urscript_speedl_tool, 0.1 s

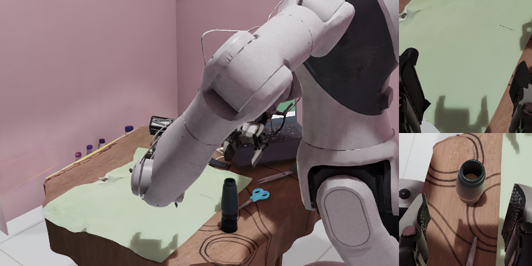R 104 633 1198, -38 62 -69, -88 -2 47, 71. L -75 597 1102, 0 37 93, 99 12 -5, 78. Camera 817, 0 42 91, 100 0 0

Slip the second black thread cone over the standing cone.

speedl(in_tool([0.012, 0.002, -0.012, 0.00, 0.00, 0.00]), a=5) # right
rq_move(103) # right
speedl(in_tool([0.000, 0.000, 0.000, 0.00, 0.00, 0.00]), a=5) # left
rq_move(89) # left
